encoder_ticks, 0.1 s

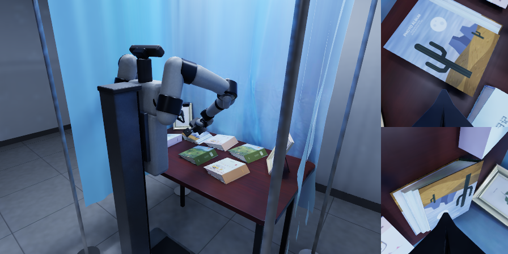R joints -69 19 -97 -85 -40 2 -11, 445 100 89, 37 60 -71, -1 77 64, 0. L joints -74 50 -94 -70 57 5 -37, 497 248 114, 29 -46 -84, -86 -50 -2, 0. Camera -636 -760 626, 72 60 -34, 64 -77 0
1265,2264,945,1084,1595,2066,1925,0,1202,2611,974,1248,2693,2104,1630,0

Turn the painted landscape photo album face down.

1269,2257,961,1139,1592,2028,1932,0,1243,2603,986,1276,2681,2060,1659,0
